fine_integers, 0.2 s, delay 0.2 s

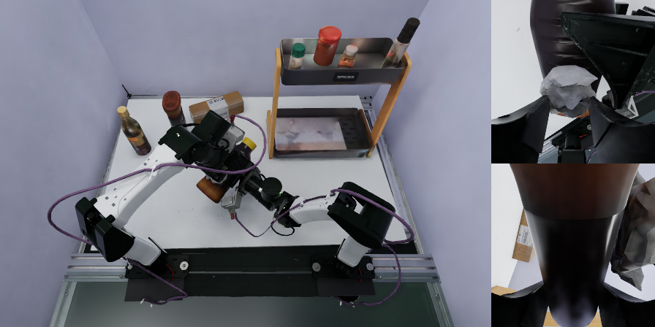R 306 44 192, 67 74 -5, -21 25 95, 54. L 246 102 218, 37 -29 -88, -64 -76 -2, 49. Camera -161 19 949, 51 0 -86, 0 -100 0
30557,4408,19180,3811,18328,15404,5400,24578,10220,21830,27318,-10035,6920,4887

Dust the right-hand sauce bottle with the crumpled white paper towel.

30340,4643,19513,3646,18256,15747,1402,23345,10901,21248,27247,-10071,6514,552
